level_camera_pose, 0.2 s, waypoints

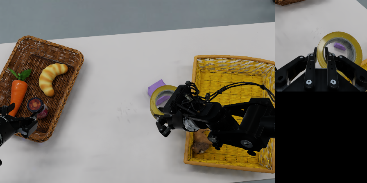R 68 1008 309, -48 81 33, 57 1 82, 23. L -341 1006 318, 26 71 66, -93 -1 37, 74. Camera 1167, 0 94 35, 100 0 0
R517752327452581533557501582023 L415751330526571566407499537074

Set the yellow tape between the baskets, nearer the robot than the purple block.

R500759326446580526544500590000
